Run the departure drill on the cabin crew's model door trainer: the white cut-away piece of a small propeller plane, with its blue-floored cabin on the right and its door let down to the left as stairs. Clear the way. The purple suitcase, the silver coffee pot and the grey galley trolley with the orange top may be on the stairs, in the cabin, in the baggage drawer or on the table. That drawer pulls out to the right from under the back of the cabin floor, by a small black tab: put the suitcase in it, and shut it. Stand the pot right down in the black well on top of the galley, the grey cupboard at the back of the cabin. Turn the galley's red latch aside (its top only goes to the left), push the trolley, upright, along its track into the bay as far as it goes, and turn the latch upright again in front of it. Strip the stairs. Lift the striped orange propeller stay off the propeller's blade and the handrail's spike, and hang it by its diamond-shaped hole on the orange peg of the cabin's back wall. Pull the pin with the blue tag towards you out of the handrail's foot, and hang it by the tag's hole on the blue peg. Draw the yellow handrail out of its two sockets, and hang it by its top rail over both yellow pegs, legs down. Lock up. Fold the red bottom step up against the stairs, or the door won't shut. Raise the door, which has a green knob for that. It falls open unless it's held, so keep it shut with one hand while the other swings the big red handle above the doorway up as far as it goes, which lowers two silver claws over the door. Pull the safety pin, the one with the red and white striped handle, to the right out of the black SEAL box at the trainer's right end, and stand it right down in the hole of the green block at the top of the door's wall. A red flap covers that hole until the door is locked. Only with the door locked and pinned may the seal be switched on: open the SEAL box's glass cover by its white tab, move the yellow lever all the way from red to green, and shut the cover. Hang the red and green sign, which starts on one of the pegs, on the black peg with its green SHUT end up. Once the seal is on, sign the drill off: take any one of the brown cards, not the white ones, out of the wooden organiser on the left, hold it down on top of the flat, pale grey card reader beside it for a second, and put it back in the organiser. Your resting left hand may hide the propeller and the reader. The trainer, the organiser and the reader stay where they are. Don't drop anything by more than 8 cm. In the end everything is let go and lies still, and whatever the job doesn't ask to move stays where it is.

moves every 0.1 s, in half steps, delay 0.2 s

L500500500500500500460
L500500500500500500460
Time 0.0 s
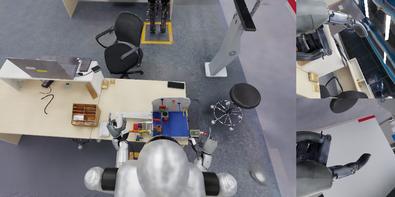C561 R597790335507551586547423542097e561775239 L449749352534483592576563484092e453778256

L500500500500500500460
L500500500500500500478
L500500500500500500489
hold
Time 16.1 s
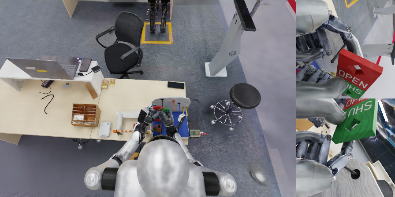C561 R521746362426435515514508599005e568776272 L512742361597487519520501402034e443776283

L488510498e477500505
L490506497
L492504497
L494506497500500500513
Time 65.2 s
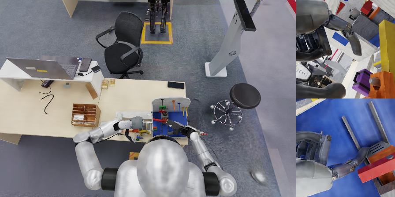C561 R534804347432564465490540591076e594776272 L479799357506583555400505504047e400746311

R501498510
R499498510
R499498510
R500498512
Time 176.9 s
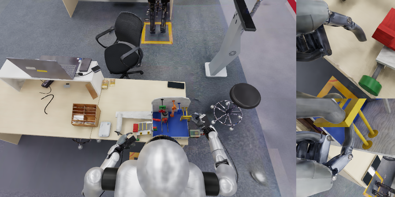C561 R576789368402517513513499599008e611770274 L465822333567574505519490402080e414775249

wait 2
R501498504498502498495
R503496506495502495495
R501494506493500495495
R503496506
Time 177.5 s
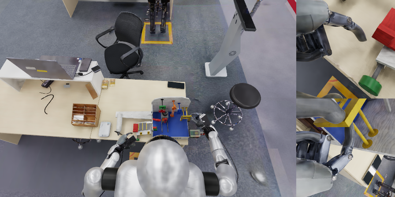C561 R576789368403518513513500599008e611770274 L465822333567574505519490402081e414775249

R501498508
R501498510
R499498510
R497500510
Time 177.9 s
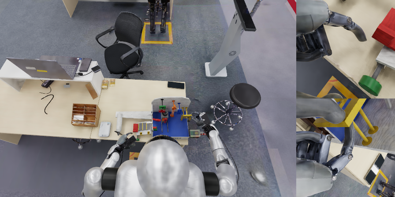C561 R577789370403520513514502599008e611770275 L465822333567574505519490402081e414775249

R497500510
R497498510
R497498508
R497500508
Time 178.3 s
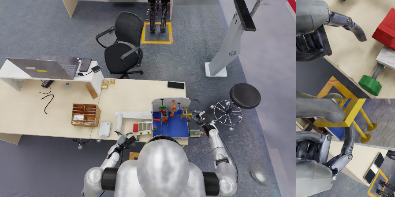C561 R577789372403520513514502599008e611769277 L465822333567574505519490402081e414775249

R497502510
R497502510
R495500505
R495504503
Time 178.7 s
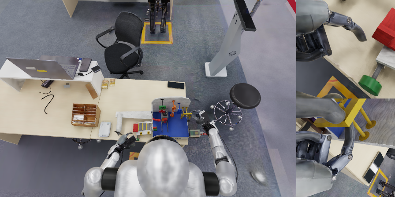C561 R577789374403520513514502599008e610769279 L465822333567574505519490402081e414775249

R495508503
R497508504
R498502502
R496500501
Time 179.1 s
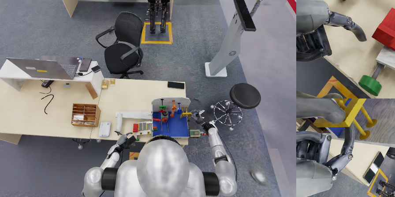C561 R577790374403520513514502599008e609768280 L465822333567574505519490402081e414775249

hold
hold
hold
hold
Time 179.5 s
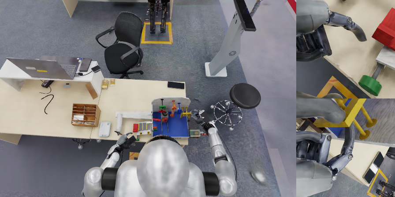C561 R577790374403520513513502599008e609768281 L465822333567574505519490402081e414775249

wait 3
R500500500500500500523
R500500500500500500523
R500500500500500500515
hold
hold
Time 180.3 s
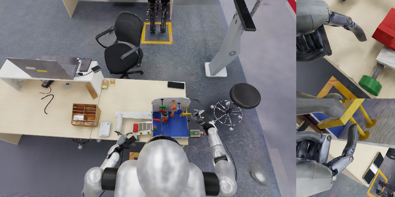C561 R577790374403520513513502599022e609768281 L465822333567574505519490402081e414775249

hold
hold
R503476496
R505452495
R512448484502506502519
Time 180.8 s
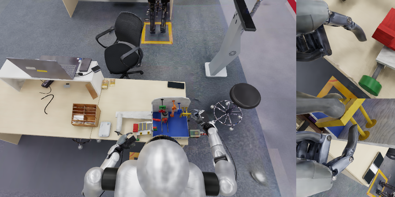C561 R576789374403520512513502599022e610769279 L465822333567574505519490402081e414775249

R516456474501508504519
R513472467501508506527
R512480469501510506520
R510486469499510506528
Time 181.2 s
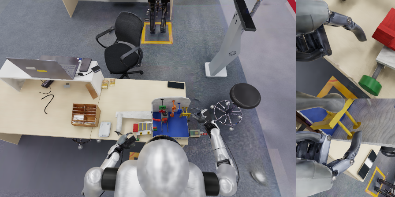C561 R578778370403516518518501598050e613770271 L465822333567574505519490402081e414775249

R510484469501510506520
R507492481499506504511
R503502490498502502505
R505502497500500500505
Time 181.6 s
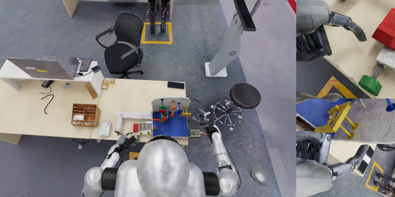C561 R580775366403512523523501597069e613771266 L465822333567574505519490402081e414775249

hold
hold
hold
hold
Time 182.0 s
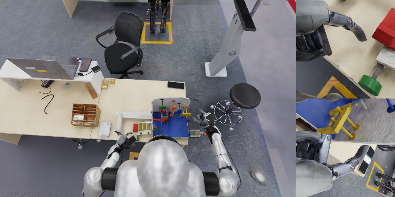C561 R580775366403512523523501597070e611772263 L465822333567574505519490402081e414775249

R440528465501494504500e475516478
R311566381505482519500e419540428
R335556394501484520500e430534438
R312526358504484531500e409528416
R335490366514490530500e414518421
R384496405503490525500e439510445
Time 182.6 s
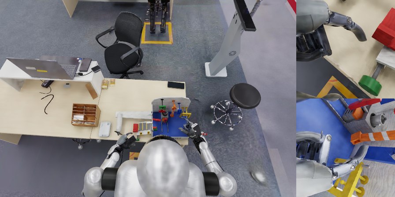C561 R550783346401501515515496599070e601777254 L465822333567574505519490402081e414775249

R480496481501502508500
hold
hold
hold
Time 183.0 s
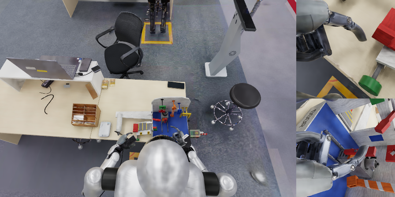C561 R535783334401490510510496599070e593778247 L465822333567574505519490402081e414775249

hold
R491504509500500498500e487502504
R468518528499504492500e451508515
R437528548497506490500e409510530
R412528552495504491500e384504536
R405518545493502495500e388496537
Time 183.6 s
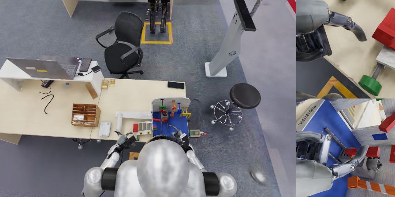C561 R530788338401497513513496599070e585779249 L465822333567574505519490402081e414775249

R425506530494500499500e419492527
R464496515e462494513
R491494507
R500496502
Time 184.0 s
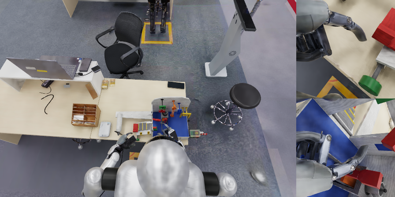C561 R516791344401501513513500599070e570779253 L465822333567574505519490402081e414775249

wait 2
L507502509
L516504518
L516502518
L511488510503500496500
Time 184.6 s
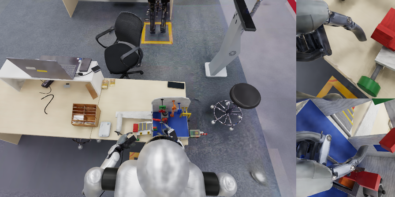C561 R516791344401501513513500599070e569779254 L466823335567574506519490402081e415776250

L505476505503500494500
L512468504505500495500
L518468501505500495500
L522472499505498493500
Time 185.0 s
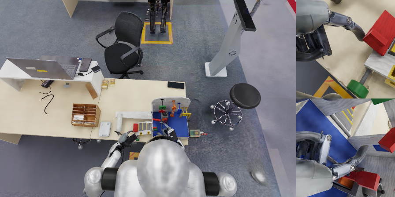C561 R516790344401501513513500599070e569779254 L468818337569572508520492402081e417776251

L527476498507498493500
L521486497505500495500
L514492498
L510496499
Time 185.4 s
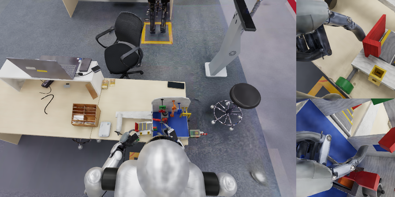C561 R516790344401501513513500599070e569779254 L472815337572569511521494402081e418777250

L510496499502500498500
L510496499
L508496499503500496500
L508498499
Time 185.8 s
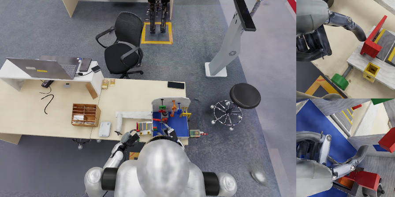C561 R516790344401501513513500599070e569779254 L474814337573568512521495402081e419777249

L508498499
L510498499
L506498499
L504498499
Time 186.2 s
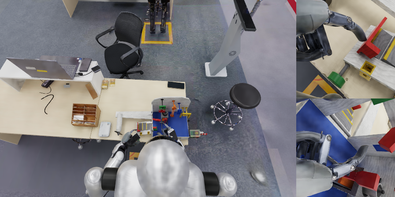C561 R516790344401501513513500599070e569779254 L475814337573567512521495402081e420777249

L504498499
L504498499
L504498499
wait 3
L494490499
L484482500
L480496495505504507485
L479514493506506515485
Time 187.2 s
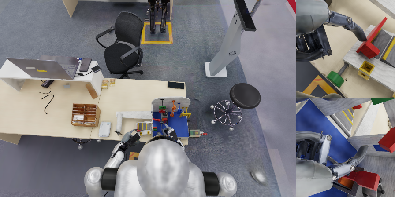C561 R516790344401501513513500599070e569779254 L474811337574566512520495402081e419777249

L483520494506508517492
L485518494506508515500
L486516496506506515482
L486516496504504513482
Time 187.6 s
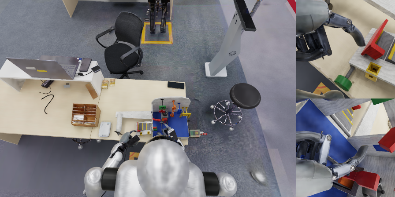C561 R516790344401501513513500599070e569779254 L472814336568573511515502401070e416776249

L488514498504504513493
L488512498504506513500
L488510498503504510500
L488510498503504508500
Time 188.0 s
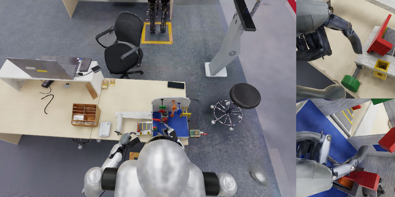C561 R516790344401501513513500599070e569779254 L470816335561578511510506401051e414776250

L490510499503502506500
L492508499503502506482
L492508499501502506482
L490508499501504508493
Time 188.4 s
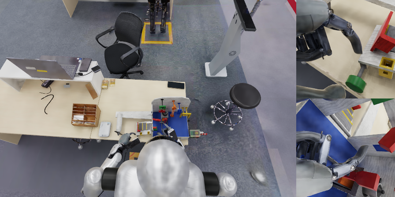C561 R516790344401501513513500599070e569779254 L469818334558581511508509401038e413775250

L490508499503504508500
L490508499503502508500
L490510499503502506500
L490510499503502506500
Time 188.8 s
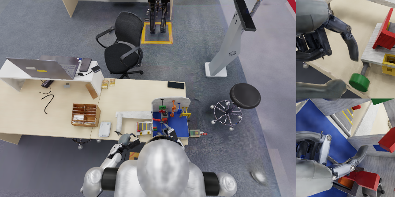C561 R516790344401501513513500599070e569779254 L468819334554583511504511401034e412775251

L490508499503502508500
L492508499503502508500
L490508501501504506500
L492506501
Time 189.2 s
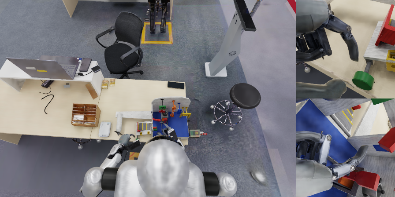C561 R516790344401501513513500599070e569779254 L468820333551585512502513401034e412775251

L492504501
L496502499
L496502501
L494502501
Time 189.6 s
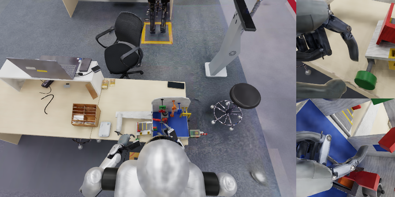C561 R516790344401501513513500599070e569779254 L467821333550586511500513401034e411775251

L494502501
L496502501
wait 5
L502506500
L504512501502500502500
L508514501
L510512501
